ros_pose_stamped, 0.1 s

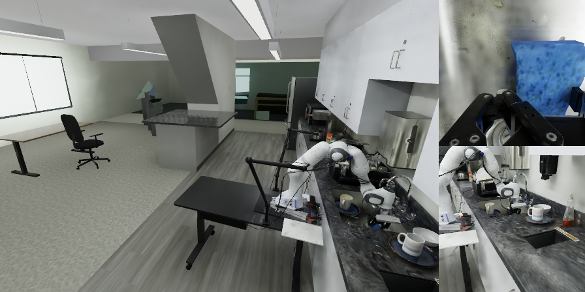R 580 -71 38, -2 3 -100, -100 -8 2, 60. Camera -16 -1718 1137, -34 88 -32, 93 36 0
pose: {position: {x: 0.5799, y: -0.0710, z: 0.0382}, orientation: {x: -0.736, y: 0.677, z: 0.016, w: 0.003}}
gripper: {position: 0.0596}

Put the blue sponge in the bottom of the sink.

pose: {position: {x: 0.5829, y: -0.0736, z: 0.0245}, orientation: {x: -0.733, y: 0.680, z: 0.001, w: 0.001}}
gripper: {position: 0.0199}
